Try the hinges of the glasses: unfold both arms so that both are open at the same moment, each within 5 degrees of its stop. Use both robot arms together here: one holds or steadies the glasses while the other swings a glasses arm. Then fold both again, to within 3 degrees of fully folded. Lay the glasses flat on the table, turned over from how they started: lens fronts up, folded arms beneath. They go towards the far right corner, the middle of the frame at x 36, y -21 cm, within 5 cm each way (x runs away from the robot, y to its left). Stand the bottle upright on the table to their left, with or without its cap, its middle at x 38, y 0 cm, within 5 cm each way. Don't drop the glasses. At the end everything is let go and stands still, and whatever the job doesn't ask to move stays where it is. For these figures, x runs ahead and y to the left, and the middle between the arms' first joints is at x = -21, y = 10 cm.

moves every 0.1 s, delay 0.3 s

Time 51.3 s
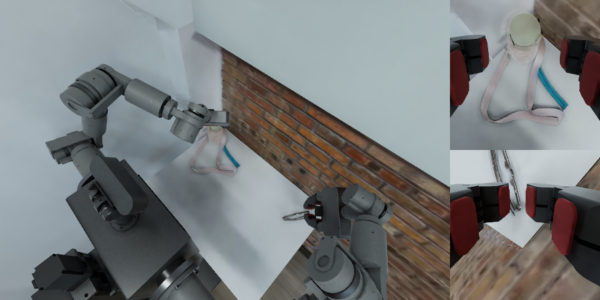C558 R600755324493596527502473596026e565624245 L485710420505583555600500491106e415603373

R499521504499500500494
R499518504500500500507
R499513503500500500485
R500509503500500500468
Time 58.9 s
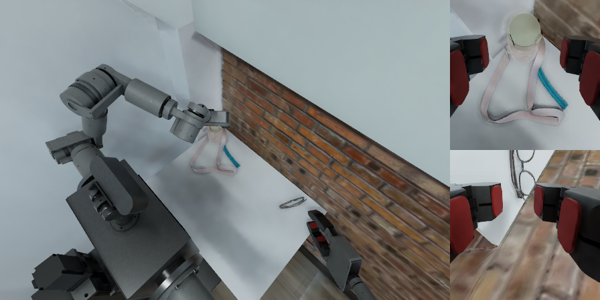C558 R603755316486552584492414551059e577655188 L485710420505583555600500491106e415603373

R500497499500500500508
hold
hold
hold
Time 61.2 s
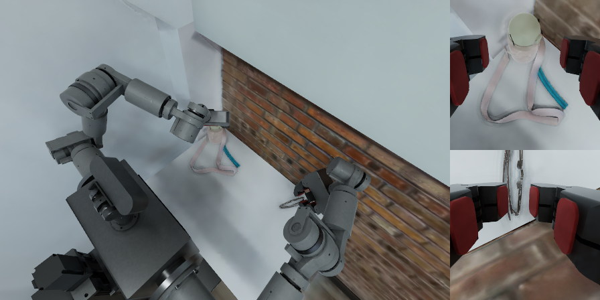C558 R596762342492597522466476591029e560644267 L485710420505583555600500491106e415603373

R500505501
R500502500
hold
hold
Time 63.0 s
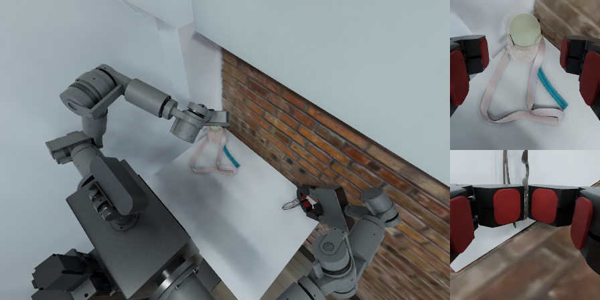C558 R597765340472585545471448580001e572655251 L485710420505583555600500491106e415603373

R507503491518513500499
R507505493513512499499
R503504496507507499499
R503501498
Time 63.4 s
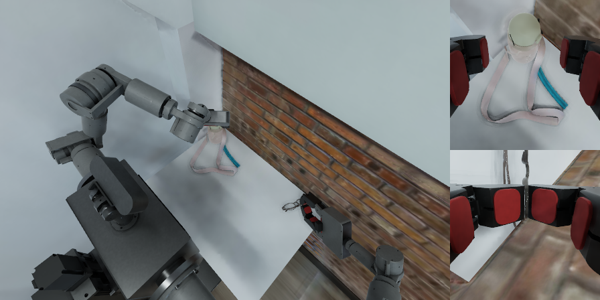C558 R598766336475562575485421560001e582658217 L485710420505583555600500491106e415603373

hold
hold
hold
R500501500
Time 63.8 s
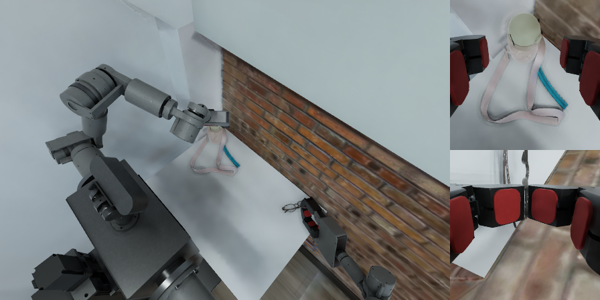C558 R599767335482555582489416554001e582662205 L485710420505583555600500491106e415603373

R500502500
R500502500
R500503500
R500502500
R500503500
R500503500
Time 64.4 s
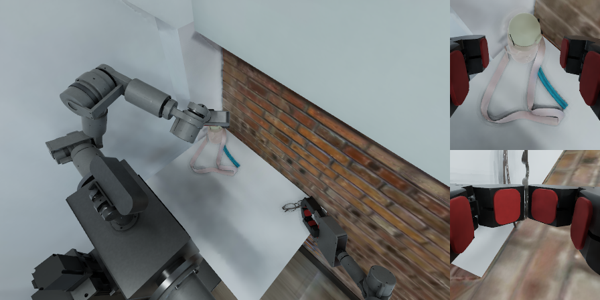C558 R599767335482555582489416553001e582662205 L485710420505583555600500491106e415603373

hold
R500502500
R500502500
R500503500
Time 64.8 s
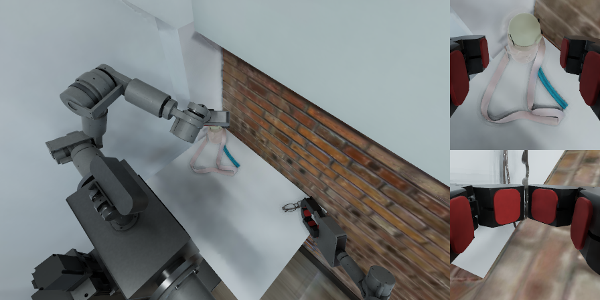C558 R599768335482555582489416553001e582663206 L485710420505583555600500491106e415603373

R500503500
R500503500
R500502500
R500502500
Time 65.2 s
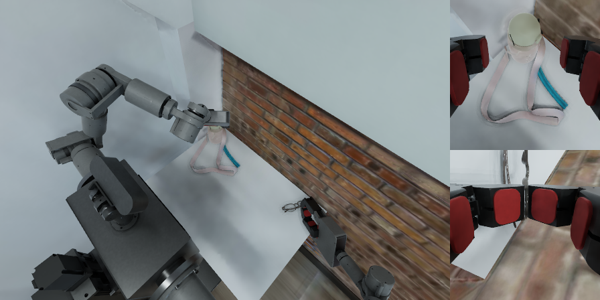C558 R599769335482555582489416553001e582663206 L485710420505583555600500491106e415603373

hold
R500502499
R500502499
R500503500
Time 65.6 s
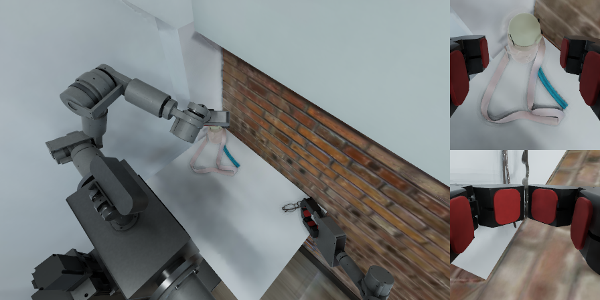C558 R600770336483555582489416553001e582664206 L485710420505583555600500491106e415603373

R500500500
R500500500
hold
hold
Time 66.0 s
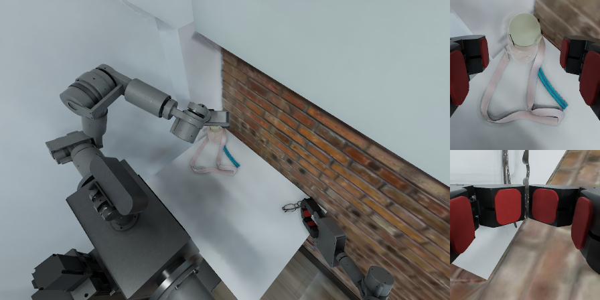C558 R600770336483554582489416553001e582664206 L485710420505583555600500491106e415603373

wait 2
R500499499500500500515
R500498498500500500515
R501498499500500500514
R501501498500500500495
R501502497500500500513
R499499498500500500506
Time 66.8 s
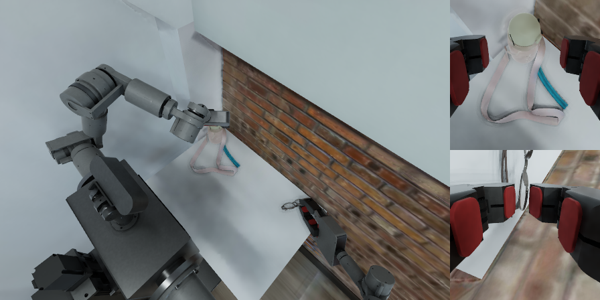C558 R599768337482553583489415552019e582664206 L485710420505583555600500491106e415603373

hold
hold
hold
R501500500500500500508
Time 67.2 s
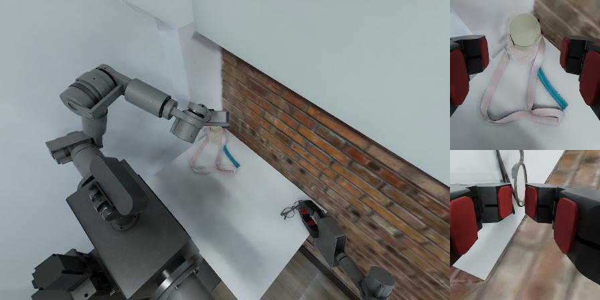C558 R599769336482554582490416553020e582664206 L485710420505583555600500491106e415603373

R501500500500500500507
hold
R499500500500500500510
R500501500500500500513
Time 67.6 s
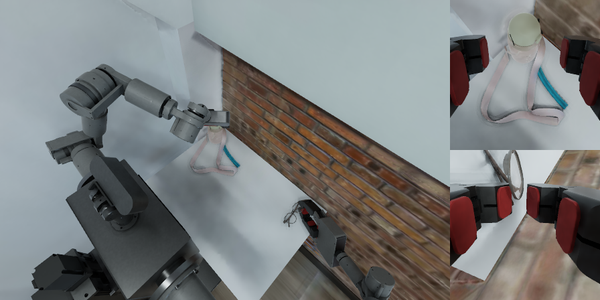C558 R599768336482554583490416553017e582664206 L485710420505583555600500491106e415603373

R501502500499500500508
R500503500499500500508
R500503499500500500506
R500502499500500500510
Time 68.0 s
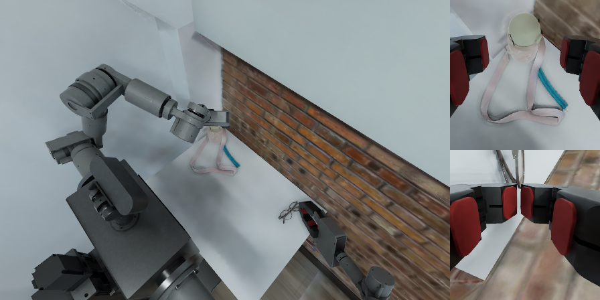C558 R599769335482554582489416553010e582664206 L485710420505583555600500491106e415603373

R501501500500500500513
R500502500500500500509
R500502499500500500509
R500500500500500500508
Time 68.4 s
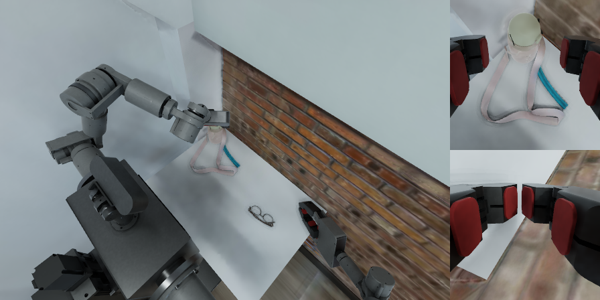C558 R599769335482554582490416553014e582664206 L485710420505583555600500491106e415603373

R500500500
hold
R500499500
hold
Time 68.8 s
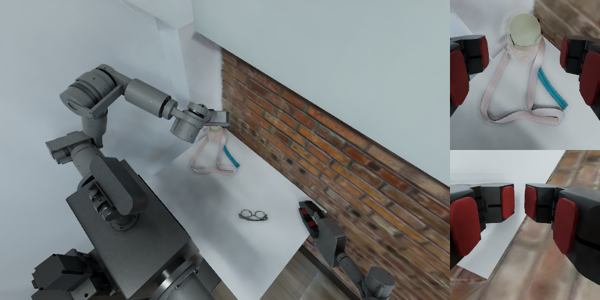C558 R600769335482554582490416553021e582664206 L485710420505583555600500491106e415603373

hold
hold
hold
hold
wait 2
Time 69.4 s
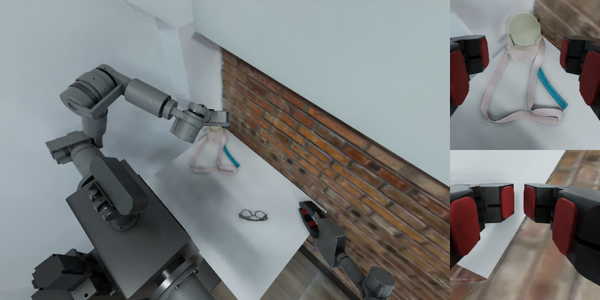C558 R600769335482554582490416553019e582664206 L485710420505583555600500491106e415603373

hold
R499501500500500500506
R500500500500500500509
R500500500500500500509
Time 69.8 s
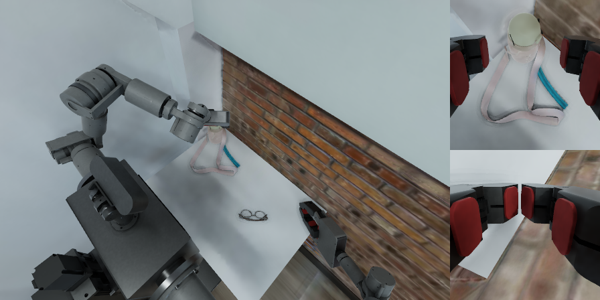C558 R600769335482554582490416553009e582664206 L485710420505583555600500491106e415603373

R500500500500500500508
R500500500500500500509
R500500500500500500509
R500500500500500500513
R500500500500500500510
R500500500500500500513
R500500500500500500509
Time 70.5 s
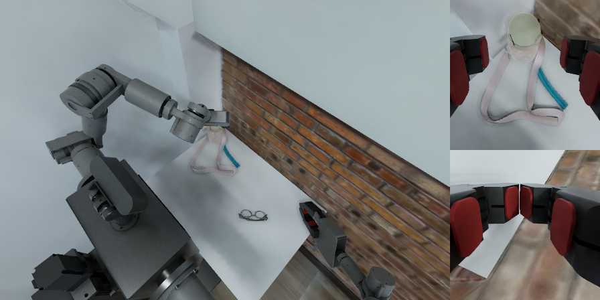C558 R600769335482554582490416553008e582664206 L485710420505583555600500491106e415603373

R500500500500500500507
R499500500500500500505
R500500500500500500507
R500500500500500500510
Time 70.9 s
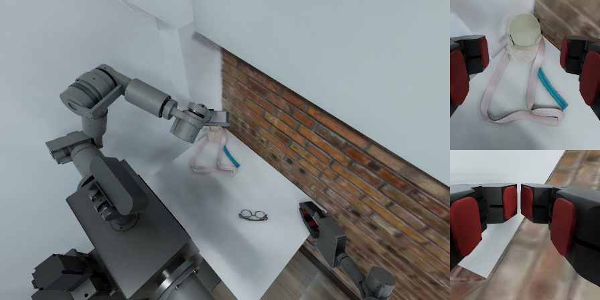C558 R600769335482554582490416553010e582664206 L485710420505583555600500491106e415603373

R500500500500500500513
R500500500500500500508
R500500500500500500509
R500500500500500500508
